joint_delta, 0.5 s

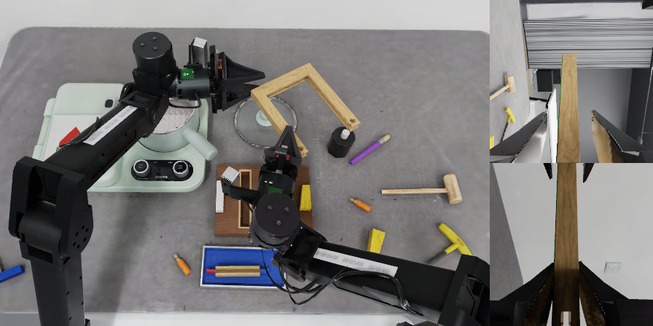R joints 57 91 49 50 68 -96, 349 -77 260, 97 -23 -1, 2 1 100, 18. L joints -19 121 93 24 68 -84, 462 -22 260, 8 -100 -3, -1 -3 100, 33. Camera 8 12 849, 44 -2 -90, 1 -100 3

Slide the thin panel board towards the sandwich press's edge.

R503490494472492493482 L546399420388434623501
